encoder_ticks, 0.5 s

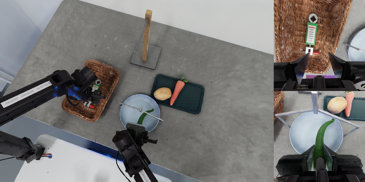R joints 51 78 38 -19 29 39, 251 -115 60, 64 5 -77, 8 -100 1, 23. L joints -29 101 81 -63 0 -36, 302 130 97, 7 -6 -100, 12 -99 7, 56. Camera 190 -126 805, 29 9 -95, 31 -95 0
2632,2937,2479,1834,2383,2488,23,1719,3200,2973,1326,2050,1638,56

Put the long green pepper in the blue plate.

2546,3096,2511,2019,2348,2399,7,1786,3273,3002,1314,2030,1830,56
